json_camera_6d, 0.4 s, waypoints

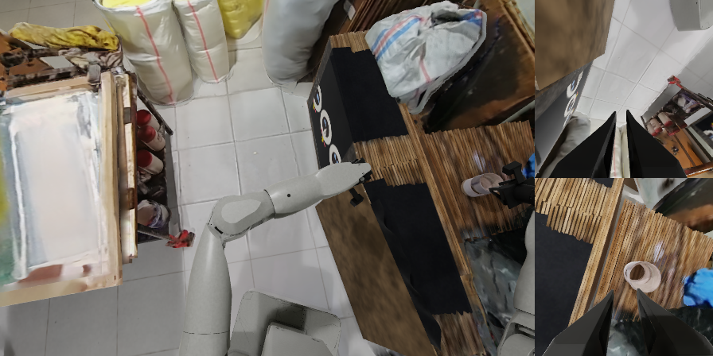R 804 35 945, -3 -15 99, 89 -45 -4, 35. L 257 31 1072, -20 26 95, -80 51 -31, 15. Base. Camera 1716, -3 -32 -95
{"right": {"position": [0.804, 0.035, 0.945], "rotation": [-0.453, -0.880, -0.146, 0.891, -0.451, -0.044], "gripper": 0.035}, "left": {"position": [0.257, 0.031, 1.072], "rotation": [0.563, 0.820, -0.107, -0.803, 0.511, -0.309], "gripper": 0.015}, "base": [0.000, 0.000, 0.000]}

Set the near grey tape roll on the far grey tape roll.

{"done": true}
